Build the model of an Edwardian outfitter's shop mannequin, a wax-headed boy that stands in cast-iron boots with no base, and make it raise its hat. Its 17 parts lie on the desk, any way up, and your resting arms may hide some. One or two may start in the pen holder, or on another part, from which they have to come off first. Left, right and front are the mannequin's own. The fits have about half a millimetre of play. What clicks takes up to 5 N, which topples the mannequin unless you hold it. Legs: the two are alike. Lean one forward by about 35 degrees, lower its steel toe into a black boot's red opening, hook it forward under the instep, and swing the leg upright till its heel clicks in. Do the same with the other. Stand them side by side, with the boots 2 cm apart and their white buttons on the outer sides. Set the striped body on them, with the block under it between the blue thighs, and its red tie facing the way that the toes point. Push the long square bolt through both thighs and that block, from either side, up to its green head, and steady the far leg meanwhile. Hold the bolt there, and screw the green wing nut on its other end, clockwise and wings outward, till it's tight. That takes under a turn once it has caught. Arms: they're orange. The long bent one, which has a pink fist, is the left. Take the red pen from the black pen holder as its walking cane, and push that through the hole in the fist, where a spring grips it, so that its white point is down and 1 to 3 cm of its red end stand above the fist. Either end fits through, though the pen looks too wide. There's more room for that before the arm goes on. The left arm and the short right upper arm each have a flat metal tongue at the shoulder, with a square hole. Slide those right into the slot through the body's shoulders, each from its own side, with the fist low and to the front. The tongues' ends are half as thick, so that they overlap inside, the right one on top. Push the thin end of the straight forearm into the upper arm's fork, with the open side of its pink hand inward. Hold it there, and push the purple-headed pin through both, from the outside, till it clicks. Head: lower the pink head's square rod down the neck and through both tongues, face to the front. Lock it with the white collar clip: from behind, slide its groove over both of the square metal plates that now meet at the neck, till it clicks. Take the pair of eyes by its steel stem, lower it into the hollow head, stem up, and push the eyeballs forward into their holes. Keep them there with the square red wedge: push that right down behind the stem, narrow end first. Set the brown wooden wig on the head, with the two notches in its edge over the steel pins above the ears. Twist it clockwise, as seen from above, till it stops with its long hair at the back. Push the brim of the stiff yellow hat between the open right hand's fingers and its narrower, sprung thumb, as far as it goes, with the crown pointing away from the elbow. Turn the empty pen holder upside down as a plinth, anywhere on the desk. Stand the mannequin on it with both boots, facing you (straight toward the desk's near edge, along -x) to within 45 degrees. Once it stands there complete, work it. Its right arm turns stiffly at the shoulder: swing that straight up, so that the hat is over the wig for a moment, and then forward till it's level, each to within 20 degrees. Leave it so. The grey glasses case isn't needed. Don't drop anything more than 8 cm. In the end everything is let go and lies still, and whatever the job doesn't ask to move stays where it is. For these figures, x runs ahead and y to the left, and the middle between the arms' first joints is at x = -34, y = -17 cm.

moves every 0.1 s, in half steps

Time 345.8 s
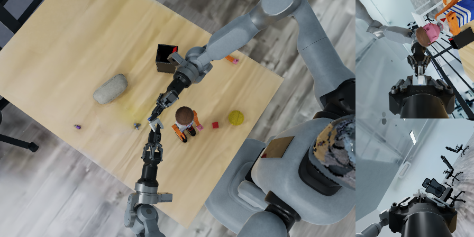C578 R477748300445481418450586513005e584707387 L483751299514492599450585514032e508715149

L492504481
L492504465
L494514445500498492500
L499520434501494481500
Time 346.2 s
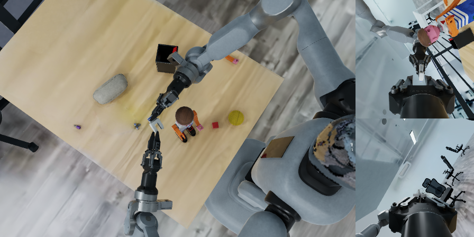C578 R477748300445481418450586513005e584707387 L483751291512490599453587515032e511713146

L498520452498494486500
L512520465498494480500
L522522462501492470500
R503520522497500490496 L525530459501492468500
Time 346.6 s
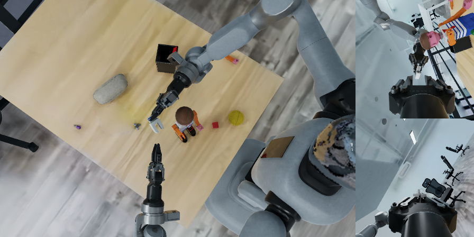C578 R477748301446481418451586513005e584707387 L485755283505488599468594513032e516708143

R505542544496498480496 L524524468501494475500
R505556557497500478496 L521520473501494477500
R505554557496502478496e517520509 L522524477501492477500
R504554555495502476496e517522509 L524528482501492475500
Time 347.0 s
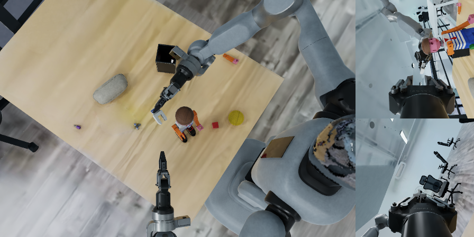C578 R479758311444487418465593509005e587710388 L489760278497486599484598513032e518705142

R505554557495502476496 L527528486501494475500
R504554555496502478496 L527528494501494477500
R505556557496502478496 L527530500501492477500
R504556555495502476496 L531530505501494477500
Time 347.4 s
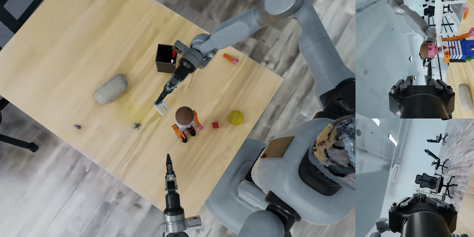C578 R480768321442493419481598505005e588713389 L494765276490486598500599514032e516706143

R505554557495502476496 L532528509501494475500
R507556557496502478496 L529528514501494475500
R505556557496504478496 L530528516501494477500
R525548522495504483496 L531530520502494472500
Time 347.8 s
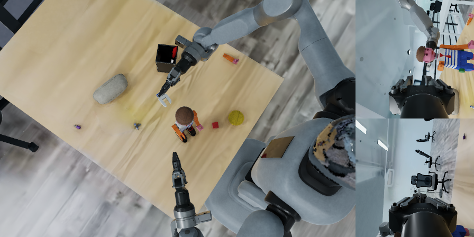C578 R482778331440499420496600502005e589715390 L499771279482487598516597516032e512710145

R546540486497502489496e512490505 L532532524503492470500
R544528472497500490496e505486503 L527524519502494479500
R538512461 L530526522501494475500
R537500451 L530532529501492468500
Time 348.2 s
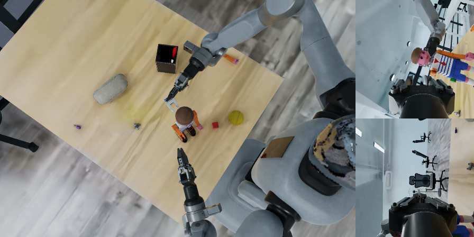C578 R490783326439501420500600501005e591713390 L504776284474490596534592519032e507717149

R529500464 L541534533504492463500
R512500486 L539534532504490465500
L536534531503492468500
L531528526502494472500e497558518
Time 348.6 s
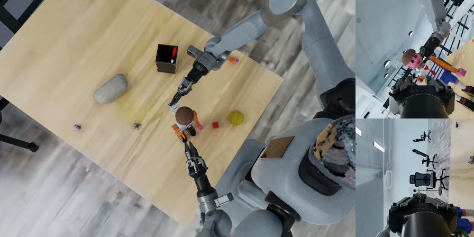C578 R492783323440500420501600500005e593713391 L511783290466495594553581524032e501729156

L525522522501494477500e503548510
L515514521502496485500
L508508520501498489500
L501508518500498494500
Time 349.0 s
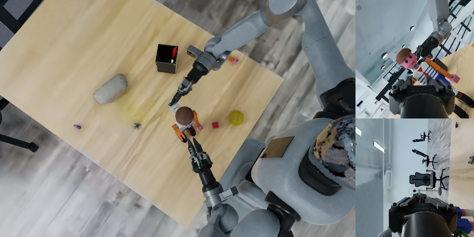C578 R492783323440501420501600500005e593713391 L514786294462499593561575526032e501737158

L505506515500498494500
L504506513
L503506511501500496500
L502506512502500493500
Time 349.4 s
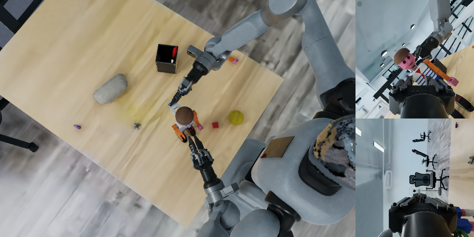C578 R492783323440501420501600500005e593712391 L514787297461500592564572527032e500740160

L502506512500498494500
L500504508
Re493494496
Re493494496
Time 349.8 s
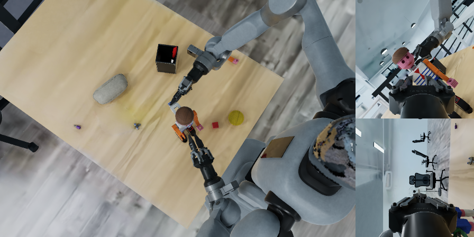C578 R492783323439501421501600500005e592712391 L514787298460500592565571528032e500742161

hold
hold
hold
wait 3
L494502514500500500481
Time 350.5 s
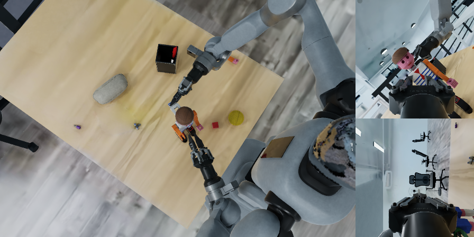C578 R492783323440501420501600500005e592712391 L514788299461501592565571527029e500742162

L487500527500500500481
L484498530500500500486
L487498525
L489498520
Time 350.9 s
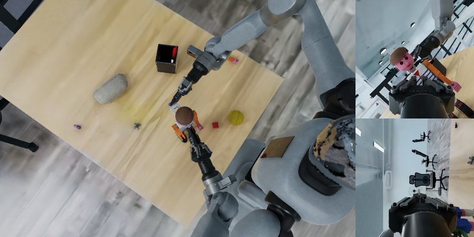C578 R492783323440501420501600500005e592712391 L512787304461501592566570527013e499744164

L492500515
L491502511
L492502509
L492500509
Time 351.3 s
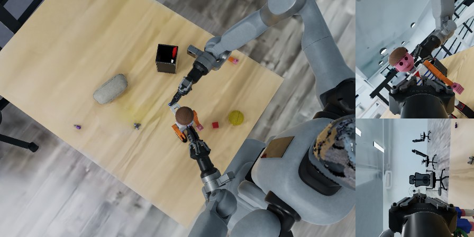C578 R492783323440501420501600500005e592712391 L511788306461501592566570527013e498746166

L493500511
L493500511
L495500506
L497500503
